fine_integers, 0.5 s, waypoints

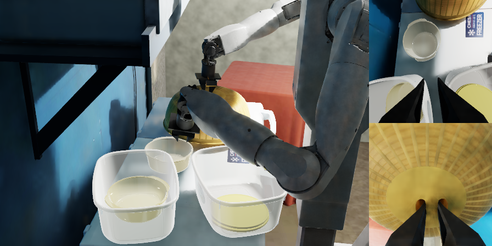R 474 -358 174, 4 1 -100, 96 26 4, 22. L 501 101 197, 17 -45 -88, -99 -10 -14, 29. Camera 266 1472 916, 15 -89 -43, -99 -16 0
47391,-35767,17405,18924,24790,533,2226,50112,10120,19670,20818,-19384,6523,2875

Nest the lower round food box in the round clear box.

47392,-35766,17406,18922,24782,548,0,48340,-1862,11312,17939,-24039,4449,2990
